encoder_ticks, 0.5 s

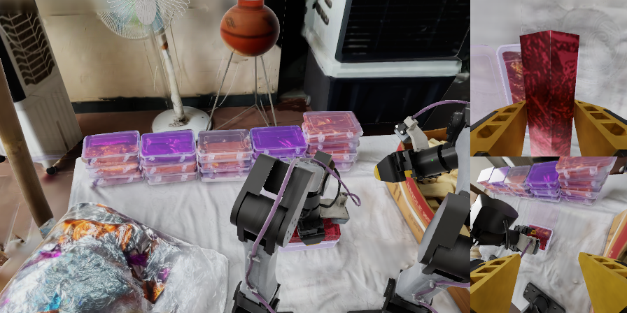R joints -29 73 76 -82 -41 -43, 248 -175 251, 46 50 -74, 40 -85 -33, 79. L joints -33 89 51 -41 4 54, 241 -8 57, 13 -17 -98, -99 -6 -12, 55. Camera -354 219 855, 74 -4 -67, -5 -100 0
1713,2877,2916,1120,1581,1561,79,1672,3064,2634,1583,2094,2665,55

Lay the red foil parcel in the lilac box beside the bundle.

1713,2877,2916,1120,1581,1561,79,1703,3056,2593,1615,2176,2683,52
